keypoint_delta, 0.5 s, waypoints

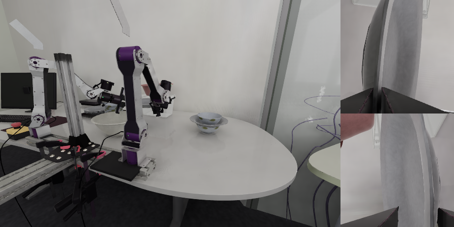R -117 171 854, -46 27 85, 13 96 -24, 29. L -246 178 892, 79 33 51, 28 -94 18, 4. Camera 348, 0 27 96, 100 0 0

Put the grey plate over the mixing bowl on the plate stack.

R506498489499496500500505498 L500500500500500498503492500
